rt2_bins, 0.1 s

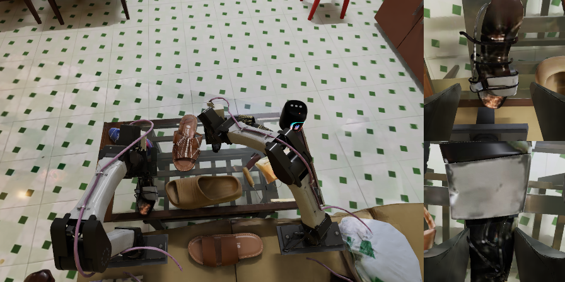R 422 1 23, 60 6 -80, 8 -100 -2, 47. L 238 281 106, 33 -1 -94, -1 -100 1, 82. Camera -134 48 964, 50 -3 -87, -7 -100 -1

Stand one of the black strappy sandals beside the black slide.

0 128 128 128 128 128 128 250 128 128 128 128 128 128 15
